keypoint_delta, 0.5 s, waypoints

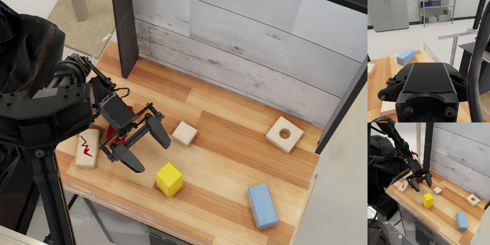R -47 822 283, 67 24 -70, -72 1 -69, 46. Camera 908, 0 93 37, 100 0 0

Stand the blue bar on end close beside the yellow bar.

R649429452416601476378603524
